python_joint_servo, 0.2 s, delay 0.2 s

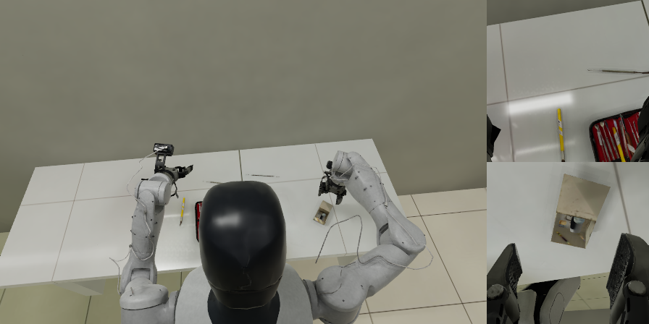R joints -12 -27 18 -79 -3 39 88, 434 -402 113, -3 9 -100, -40 -91 -8, 74. L joints 54 -69 -82 -113 65 8 -79, 556 231 280, 81 -14 -57, -18 -98 -1, 120. Camera -101 -14 1234, 56 -2 -83, -9 -100 -3
right.servo_j([-0.209, -0.470, 0.307, -1.379, -0.053, 0.683, 1.528])
right.gripper.move(0.074)
left.servo_j([0.949, -1.209, -1.425, -1.976, 1.134, 0.147, -1.386])
left.gripper.move(0.120)

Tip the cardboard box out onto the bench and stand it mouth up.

right.servo_j([-0.017, -0.555, 0.013, -1.197, 0.092, 0.658, 1.530])
